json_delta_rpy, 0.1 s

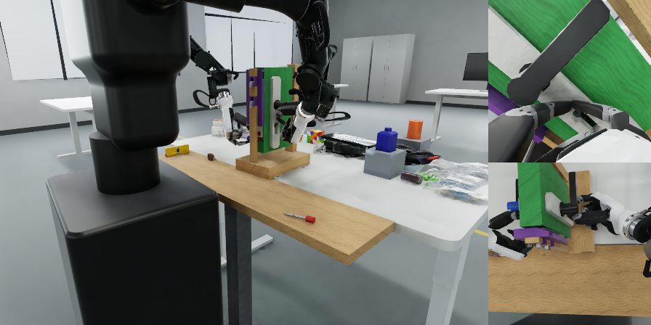R 435 -12 181, -16 99 -1, 70 11 -71, 0, tips -3 128 199, -4 148 204, -13 120 143, -34 125 145, -52 130 146. L 414 99 97, 64 -54 -55, -70 -12 -71, 17, tips 11 117 205, 12 155 209, 20 120 144, 41 126 145, 59 131 145. Camera -231 -769 348, 55 78 -30, 81 -58 -1

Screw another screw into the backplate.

{"left": {"position": {"x": 0.1, "y": -2.1, "z": -0.1}, "grip": 0.00}}
